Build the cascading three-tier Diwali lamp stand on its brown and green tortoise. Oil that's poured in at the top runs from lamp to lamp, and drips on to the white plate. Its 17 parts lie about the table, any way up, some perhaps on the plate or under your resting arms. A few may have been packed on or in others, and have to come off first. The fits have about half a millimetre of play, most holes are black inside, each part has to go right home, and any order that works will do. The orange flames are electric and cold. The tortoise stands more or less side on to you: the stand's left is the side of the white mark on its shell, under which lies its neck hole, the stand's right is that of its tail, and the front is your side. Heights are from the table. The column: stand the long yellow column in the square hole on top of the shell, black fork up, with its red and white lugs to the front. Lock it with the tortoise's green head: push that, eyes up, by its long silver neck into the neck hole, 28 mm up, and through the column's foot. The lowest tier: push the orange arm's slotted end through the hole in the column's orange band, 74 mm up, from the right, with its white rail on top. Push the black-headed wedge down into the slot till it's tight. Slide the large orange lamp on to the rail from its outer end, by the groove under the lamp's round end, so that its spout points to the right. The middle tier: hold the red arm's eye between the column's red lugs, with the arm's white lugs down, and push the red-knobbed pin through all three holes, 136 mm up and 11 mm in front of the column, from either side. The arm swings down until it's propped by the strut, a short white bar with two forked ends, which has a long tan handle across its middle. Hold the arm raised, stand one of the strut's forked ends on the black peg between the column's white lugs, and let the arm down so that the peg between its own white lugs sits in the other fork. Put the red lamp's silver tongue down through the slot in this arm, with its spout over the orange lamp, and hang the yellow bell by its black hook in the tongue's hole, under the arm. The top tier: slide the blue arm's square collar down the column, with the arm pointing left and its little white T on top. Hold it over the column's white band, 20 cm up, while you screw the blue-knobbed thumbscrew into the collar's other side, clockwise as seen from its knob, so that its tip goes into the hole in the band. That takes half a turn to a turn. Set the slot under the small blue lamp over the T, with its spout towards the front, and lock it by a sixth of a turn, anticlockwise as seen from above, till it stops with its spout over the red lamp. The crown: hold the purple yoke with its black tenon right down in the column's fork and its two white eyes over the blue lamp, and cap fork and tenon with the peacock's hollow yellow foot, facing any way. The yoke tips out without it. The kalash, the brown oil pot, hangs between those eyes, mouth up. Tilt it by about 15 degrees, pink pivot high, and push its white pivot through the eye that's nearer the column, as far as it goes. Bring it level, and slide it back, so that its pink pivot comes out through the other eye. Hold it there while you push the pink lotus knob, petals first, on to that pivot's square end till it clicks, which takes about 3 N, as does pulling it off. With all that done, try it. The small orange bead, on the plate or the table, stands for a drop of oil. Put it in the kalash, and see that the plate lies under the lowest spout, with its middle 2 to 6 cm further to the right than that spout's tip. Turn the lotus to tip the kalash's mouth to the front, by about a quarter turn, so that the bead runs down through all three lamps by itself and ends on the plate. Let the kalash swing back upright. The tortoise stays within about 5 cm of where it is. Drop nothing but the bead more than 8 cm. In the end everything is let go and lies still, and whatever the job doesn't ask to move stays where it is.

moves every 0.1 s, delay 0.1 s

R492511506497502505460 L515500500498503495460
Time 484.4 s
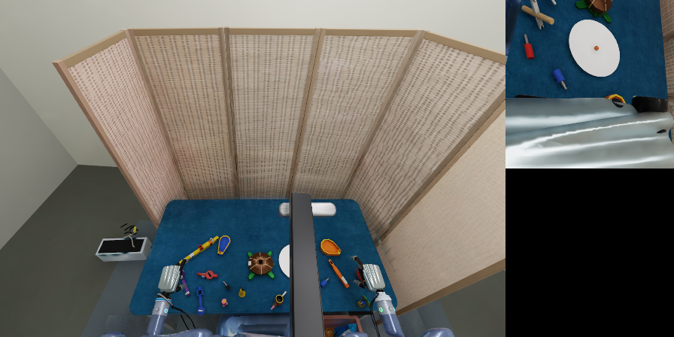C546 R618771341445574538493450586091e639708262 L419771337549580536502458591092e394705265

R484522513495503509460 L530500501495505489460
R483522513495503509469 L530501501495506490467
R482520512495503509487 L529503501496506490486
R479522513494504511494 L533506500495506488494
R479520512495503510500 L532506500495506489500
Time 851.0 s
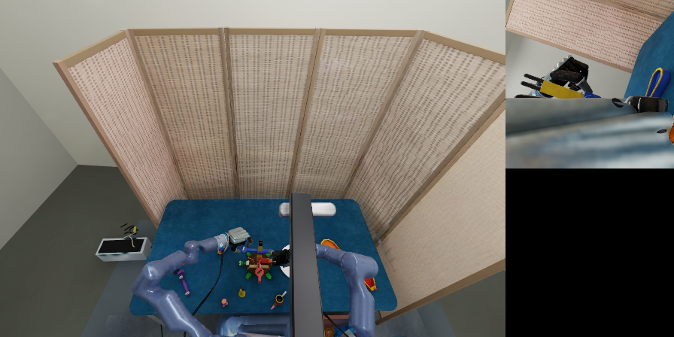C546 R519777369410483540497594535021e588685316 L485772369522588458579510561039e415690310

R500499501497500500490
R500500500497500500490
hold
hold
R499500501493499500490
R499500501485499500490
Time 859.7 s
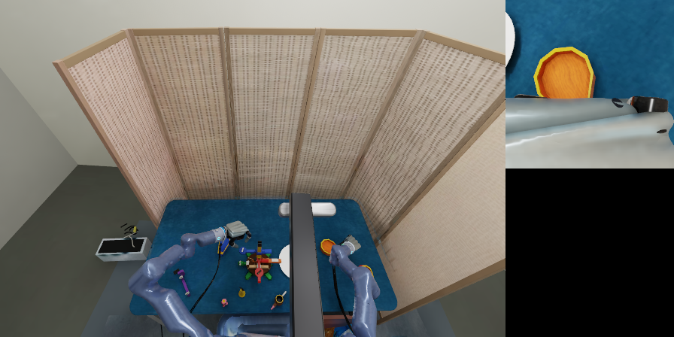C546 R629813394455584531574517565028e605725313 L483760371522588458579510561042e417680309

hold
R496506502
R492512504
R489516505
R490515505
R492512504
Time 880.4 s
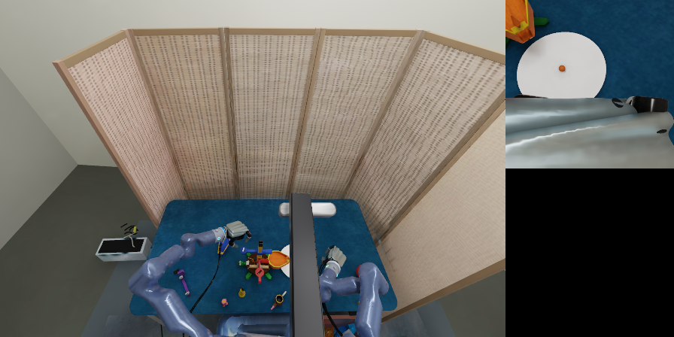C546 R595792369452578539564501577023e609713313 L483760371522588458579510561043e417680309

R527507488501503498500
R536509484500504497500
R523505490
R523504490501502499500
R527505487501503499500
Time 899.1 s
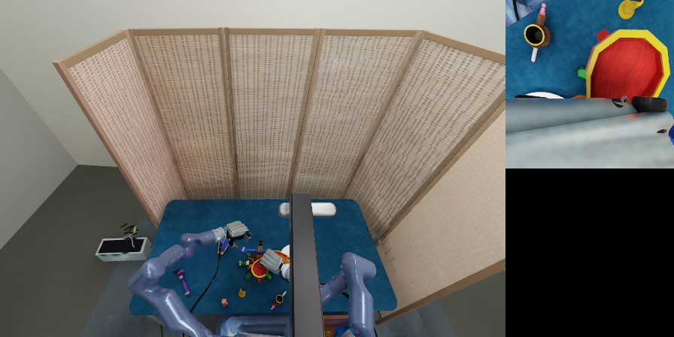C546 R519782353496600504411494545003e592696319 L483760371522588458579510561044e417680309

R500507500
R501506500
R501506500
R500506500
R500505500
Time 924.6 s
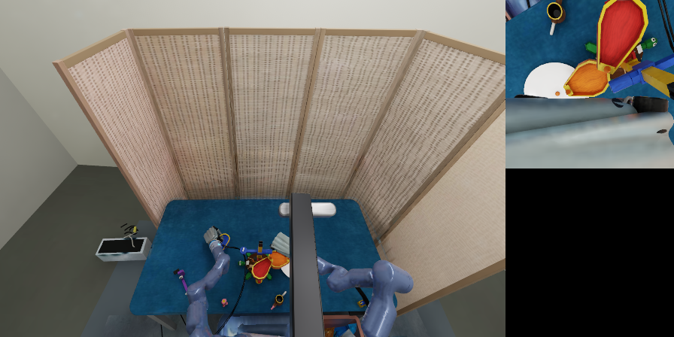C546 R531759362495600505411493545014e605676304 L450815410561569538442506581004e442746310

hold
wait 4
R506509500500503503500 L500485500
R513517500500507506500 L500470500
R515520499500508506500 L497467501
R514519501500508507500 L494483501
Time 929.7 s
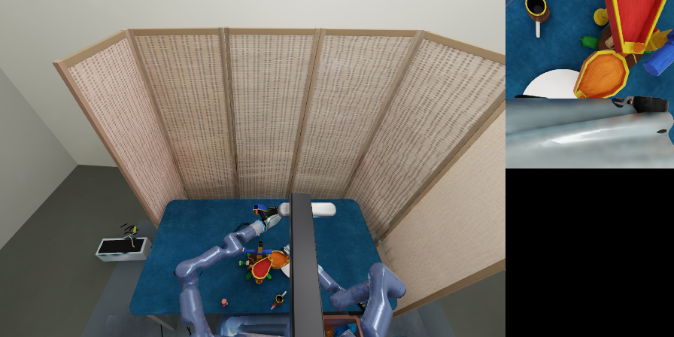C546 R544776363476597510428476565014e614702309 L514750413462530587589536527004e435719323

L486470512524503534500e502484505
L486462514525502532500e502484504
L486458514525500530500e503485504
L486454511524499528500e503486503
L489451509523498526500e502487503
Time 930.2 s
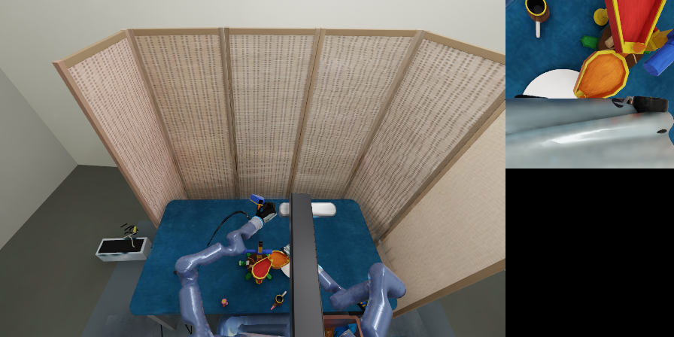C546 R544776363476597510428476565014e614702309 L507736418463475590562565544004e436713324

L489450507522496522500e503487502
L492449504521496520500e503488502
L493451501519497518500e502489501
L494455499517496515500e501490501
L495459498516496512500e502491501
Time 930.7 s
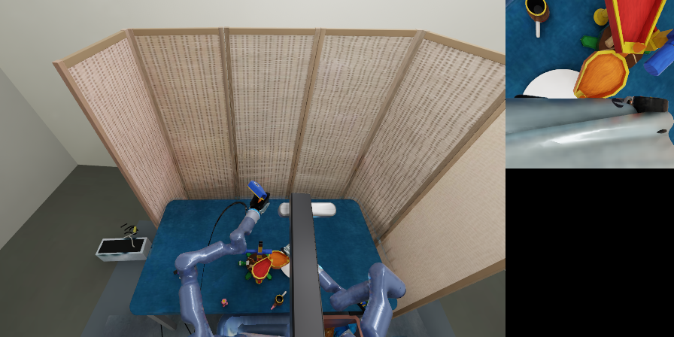C546 R544776363476597510428476565014e614702309 L501710421479430568530562573004e437707325

L498464496513497510500e502493501
L499472496510498508500e501494500
L500478497508498505500e501495500
L500487498505499503500e501497500
L501494499e500498500
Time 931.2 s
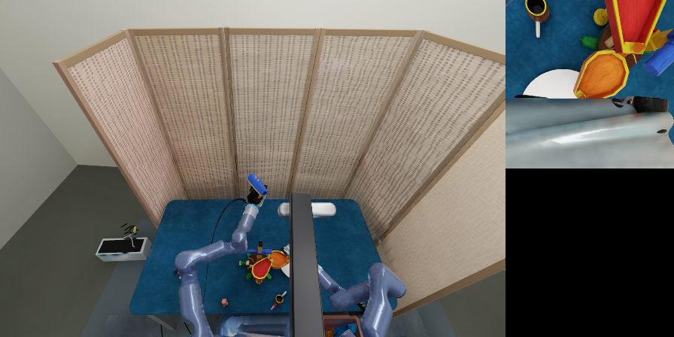C546 R544776363476597510428476565014e614702309 L500696420488416553518551584004e437704326

L501498499
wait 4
L500512500
L499526500
L499535500
L499530501
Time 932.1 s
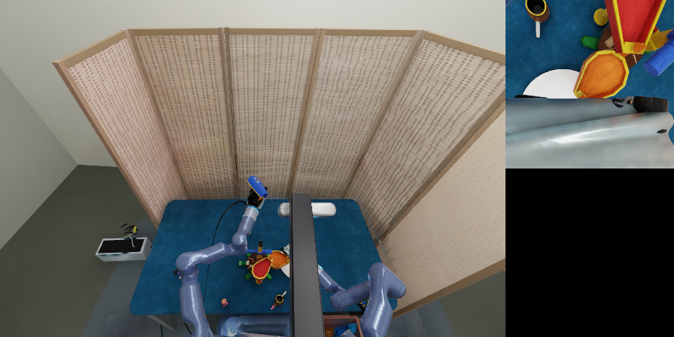C546 R544776363476597510428476565014e614702309 L500701420488415552518549585004e437708326

L500523501
L499513501
L499511500
L499511500
L499514501
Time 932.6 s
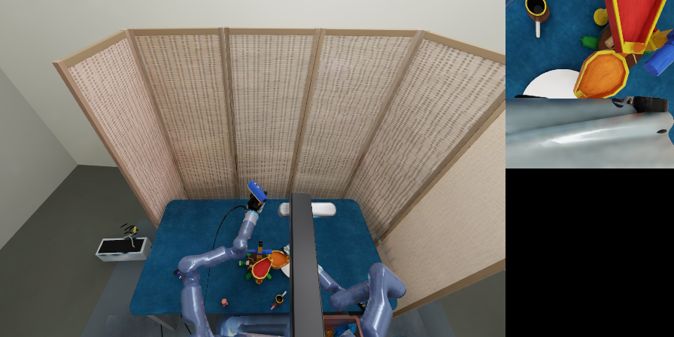C546 R544776363476597510428476565014e614702309 L500709420488415552518549585004e438715325

L499511501
L499509500
L499508500
L499509501
L499509501
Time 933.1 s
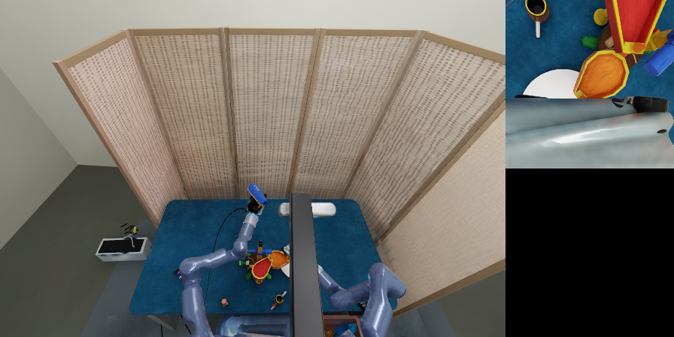C546 R544776363476597510428476565014e614702309 L500713420488415552518549585004e438718324

L499507501
L499504500
L499502500
L499502500
hold
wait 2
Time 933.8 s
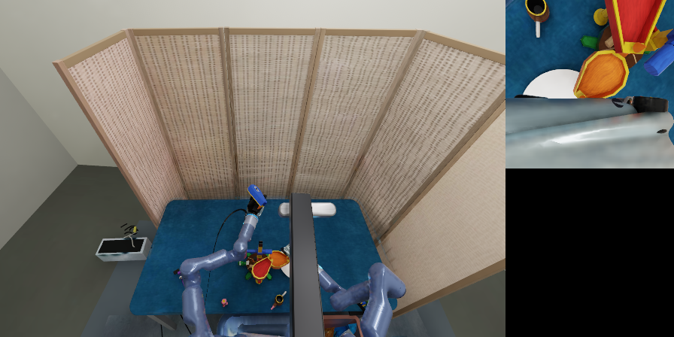C546 R544776363476597510428476565014e614702309 L500715420488415552518550585004e438719324

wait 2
L497506495499501508500
L495511489498502516500
L490513488497502519500
L490512488497502519500
L491513488497502520500
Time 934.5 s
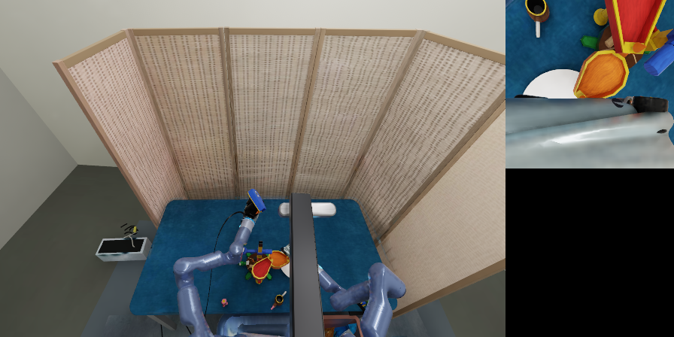C546 R544776363476597510428476565014e614702309 L498720415508417555510555583004e433713323

L491513487498502520500
L491513487498502519500
L491513488498502519500
L491512488497502519500
L493511487498503519500
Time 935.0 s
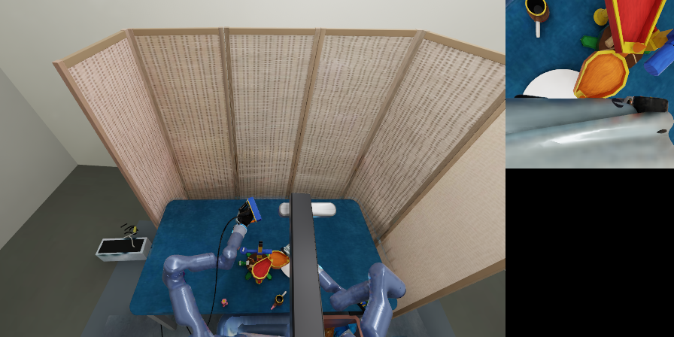C546 R544776363476597510428476565014e614702309 L494727408539428558493560580004e427701321

L494511487498503519500
L494512487498502520500
L494510487498503520500
L493511487498503519500
L493511488498502519500
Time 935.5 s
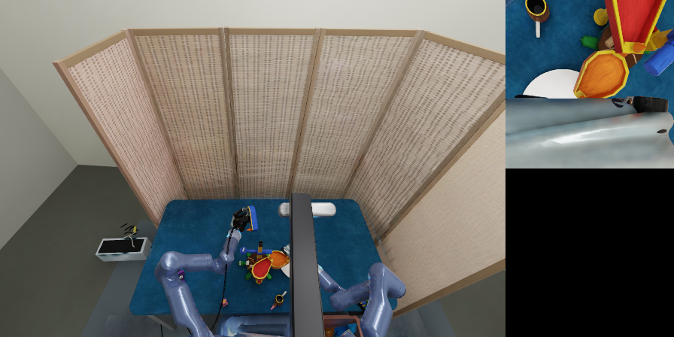C546 R544776363476597510428476565014e614702309 L491734401564449558476558578004e427690320

L494512487498502519500
L494511487498503519500
L493511487498503520500
L494510488498502519500
L494511488498502519500
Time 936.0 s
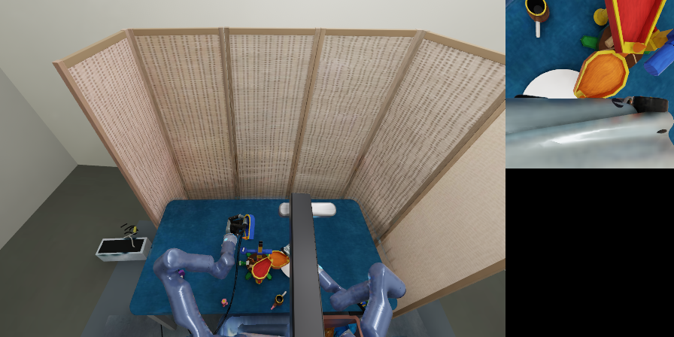C546 R544776363476597510428476565014e614702309 L488741394580477556461551577004e431681319

L494512487498503519500
L494512487498503519500
L495511487498503520500
L495511487498502520500
L495512487498502519500
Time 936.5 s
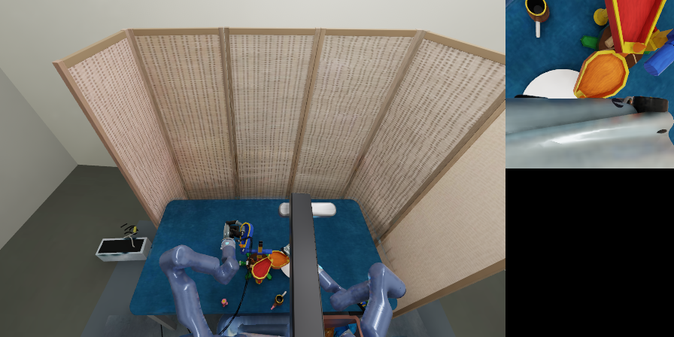C546 R544776363476597510428476565014e614702309 L485748387585509552449538577004e439676320

L495513486497503519500
L495513487497503519500
L495513487498503519500
L495513486498503520500
L495513486498503520500
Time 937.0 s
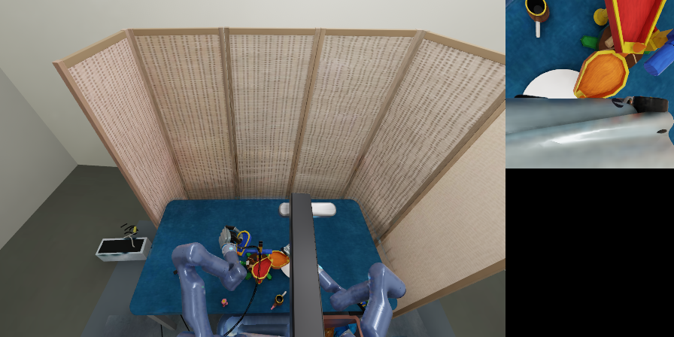C546 R544776363476597510428476565014e614702309 L482755381579540546442523578004e449675322

L498507492499502511500
L498507493499502510500
L496508492499502513500
L497508492498501512500
L499504496499501507500
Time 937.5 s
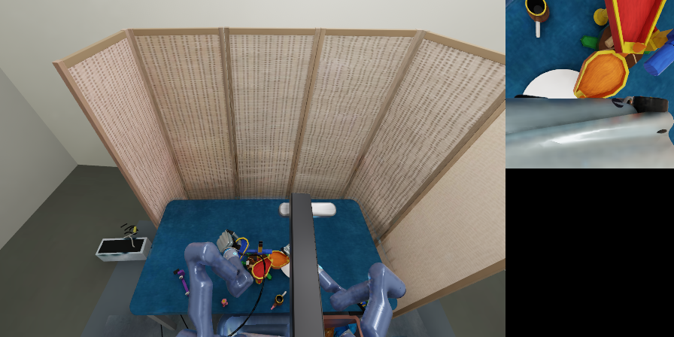C546 R544776363476597510428476565014e614702309 L480760375569560542441512580004e458677324

L500503499500500503500
L500505499500500503500
L500506499
L500505499500501503500
L500505500
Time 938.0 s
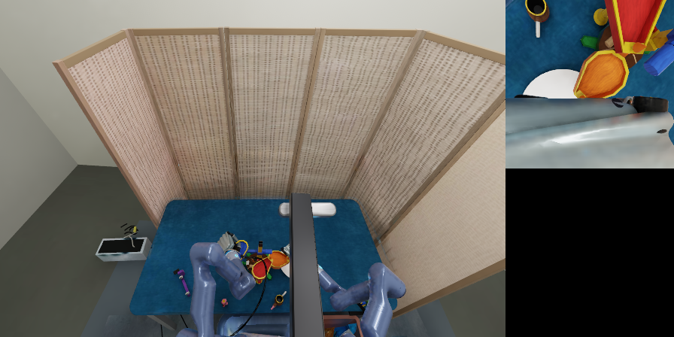C546 R544776363476597510428476565014e614702309 L479763374565564541441509580004e462679325

L501505500500501503500
L501503500
hold
hold
hold
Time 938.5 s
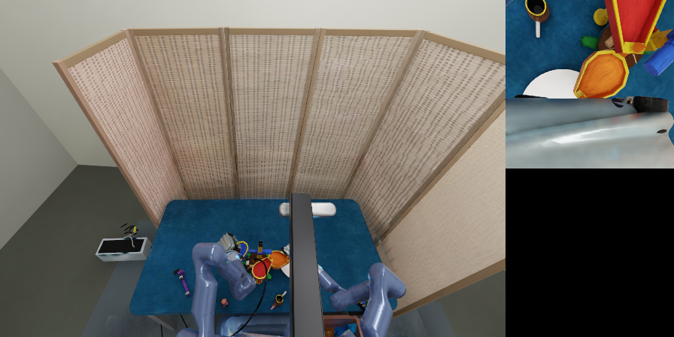C546 R544776363476597510428476565014e614702309 L480764374563566540441508581004e462681325

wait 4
L485500502503498496500
L470500504505496493500
L461501503505495494500
L464505503505495495500
L465511503504495495500
L467514502503496495500
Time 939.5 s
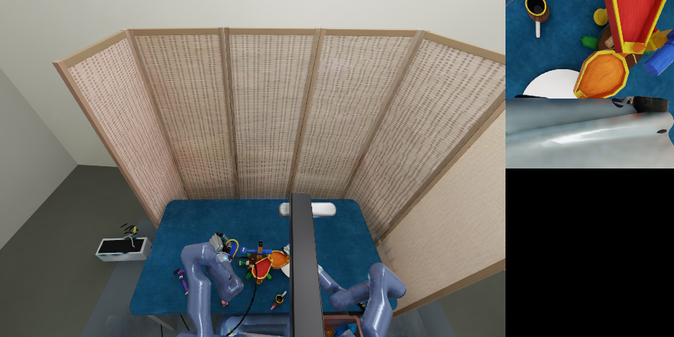C546 R544776363476597510428476564014e614702309 L467764376566556549437506577004e454684326

L470520501502497497500
L472525501501497498500
L474527500500496498500
L477529500500497499500
L481532500499497500500
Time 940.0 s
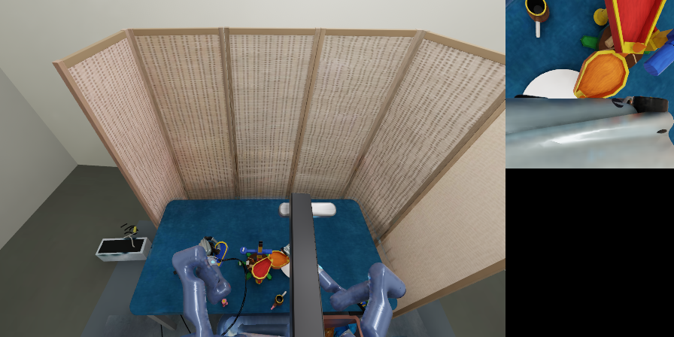C546 R544776363476597510428476564014e614702309 L451775377565550556432507573004e445695327

L483533500499497501500
L486534499498498502500
L489537498498499503500
L491536498497499503500
L495537498496499504500
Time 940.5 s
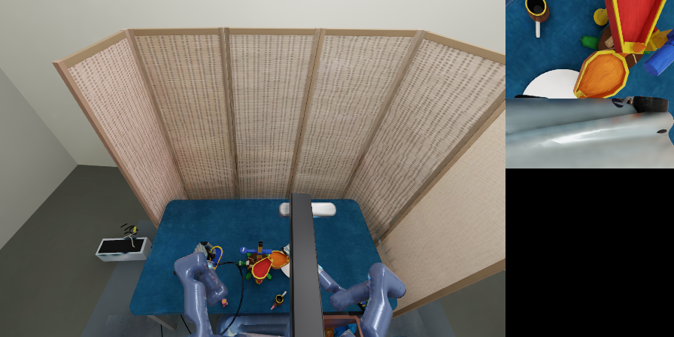C546 R544776363476597510428476564014e614702309 L444791378561554558429505570004e444709327

L498538498496499505500
L500538497496499504500
L502534496496500504500
L502528497497500504500
L503524497498500503500
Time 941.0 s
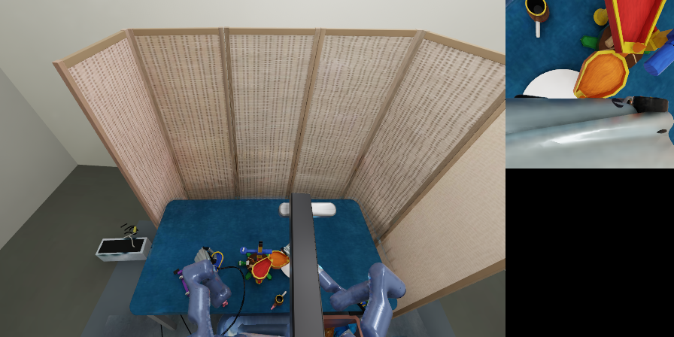C546 R544776363476597510428476564014e614702309 L443808378556562555429503570004e448722325

L502520497498499502500
L501516497
L500509498
L499508498
L499508499499500500500
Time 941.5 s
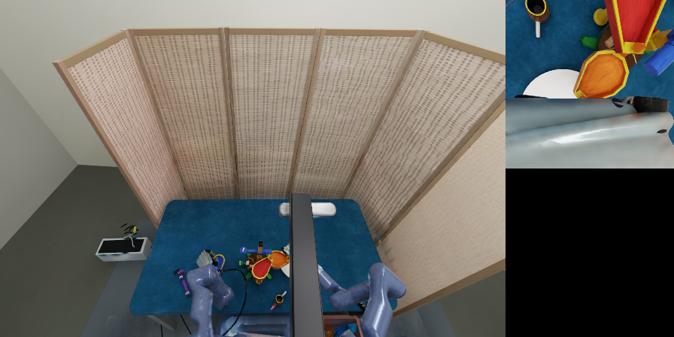C546 R544776363476597510428476564014e614702309 L444815377554564554428502569004e451729323

L500509498
L500508499
L499508498
L499508498
L499507498
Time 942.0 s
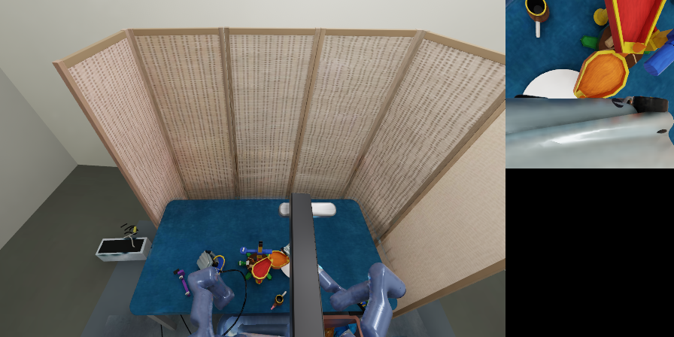C546 R544776363476597510428476564014e614702309 L444819377554565554428502570004e452731322

L500504499
L500502499
hold
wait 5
L500503500500500501500
L500506500
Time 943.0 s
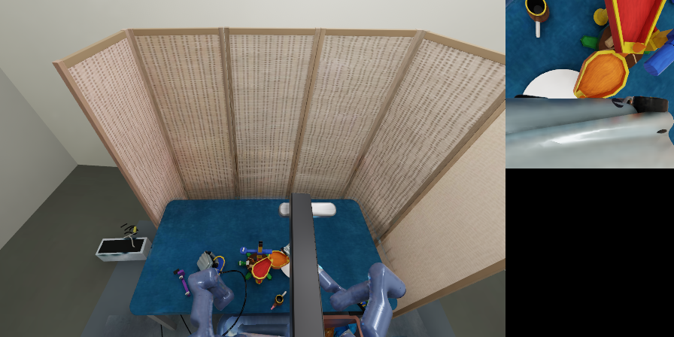C546 R544776363476597510428476564015e614702309 L444820377554565553428502570004e452733322

L500505500
L500504499
L500500500
L500500500
hold
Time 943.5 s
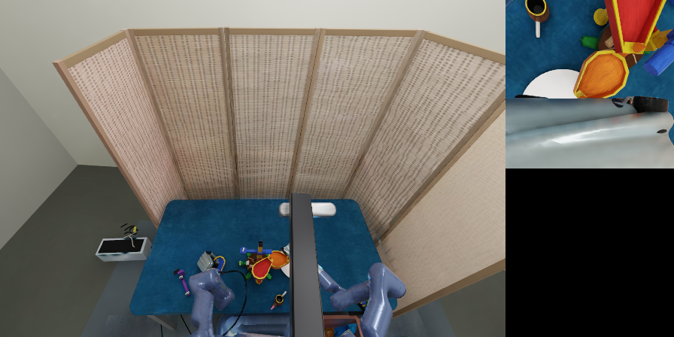C546 R544776363476597510428476564015e614702309 L444821377553565554428502570004e452734321

hold
hold
L500500500500500500517
L500500500500500500517
L500500500500500500511
hold
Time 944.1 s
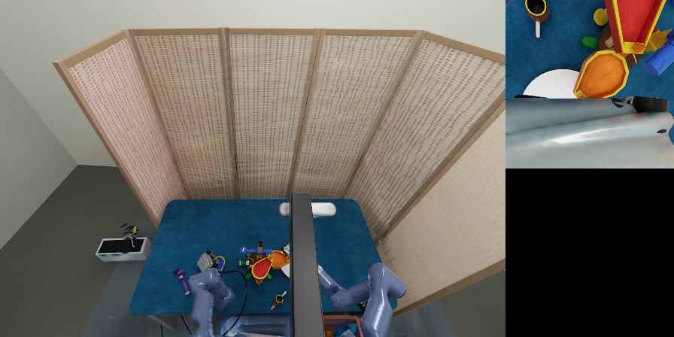C546 R544776363476597510428476564015e614702309 L444821377553566553428502569012e452734321

hold
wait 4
L500496499
L499492497
L496485496
L495481495
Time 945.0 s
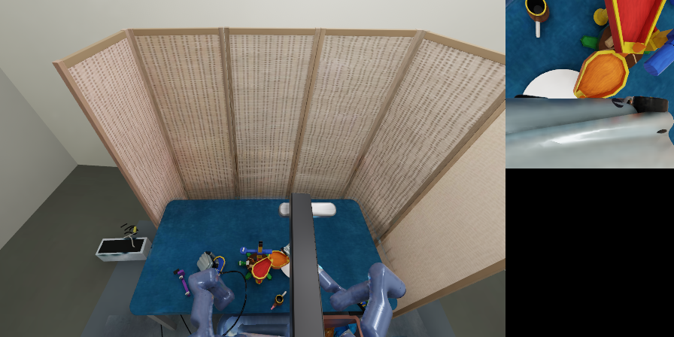C546 R544776363476597510428476564015e614702309 L444819376554566553428502570013e452732322

L493477495
L492475494
L494483497
L498493500
hold
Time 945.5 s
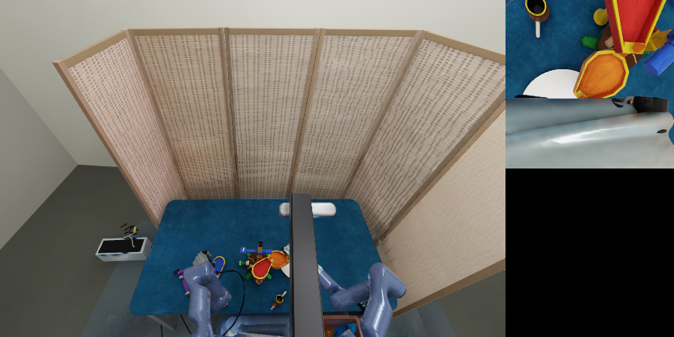C546 R544776363476597510428476564015e614702309 L441810374553566553428502569013e448724325

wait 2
L502501500e499501500
L505502502500502498500e497500499
L509504504499504497500e493500499
L512505506498505496500e489498498
L516504508498507495500e486498498
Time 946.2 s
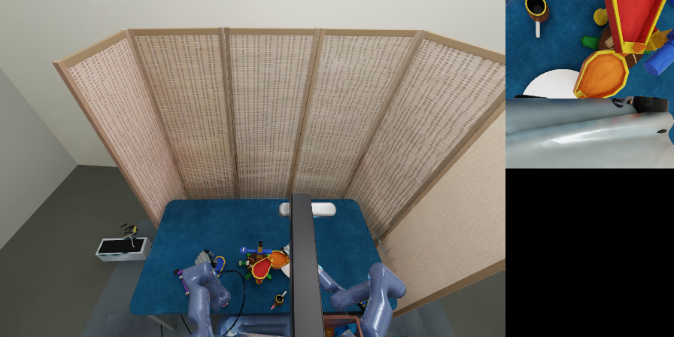C546 R544776363476597510428476564015e614702309 L444811375557565550431505572013e446724324

L519503510498510494500e483497497
L521501511498512494500e480496496
L523498512499513495500e478496495
L524495512500515496500e477497493
L523491512501516497500e476496492
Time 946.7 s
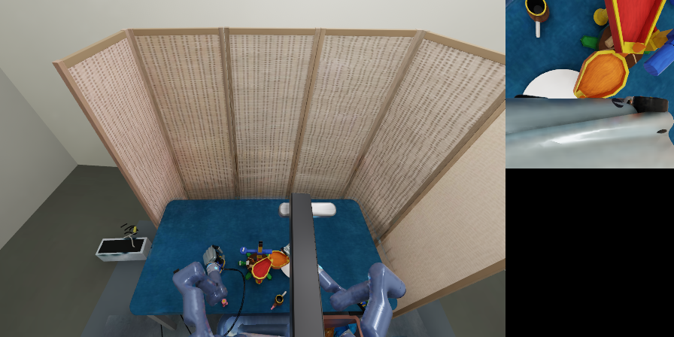C546 R544776363476597510428476564015e614702309 L456812380572560535449512585013e438723322

L521488511502518499500e475495491
L518485510503519501500e474494489
L514484507504519504500e474494488
L509483505505520506500e474493486
L504484502505520508500e474493485
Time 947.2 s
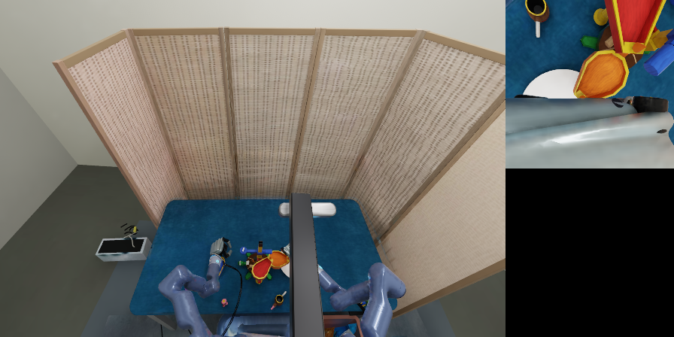C546 R544776363476597510428476564015e614702309 L467805384578561511480508598013e426720317

L498485500506520512500e475492484
L493487498507519514500e477493484
L488490497507518515500e479493484
L483494495506517517500e480493483
L479497494505515518500e482493483
